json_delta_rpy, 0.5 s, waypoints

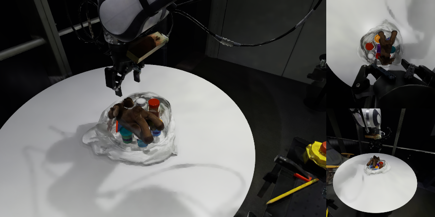R 696 92 214, 0 -2 -100, -14 99 -2, 88. Camera 254 444 608, 49 -58 -65, -77 -64 0

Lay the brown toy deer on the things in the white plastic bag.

{"arm": {"position": {"x": -4.0, "y": 0.1, "z": 1.1}, "rotation": {"roll": 0.8, "pitch": 0.3, "yaw": -0.3}}}
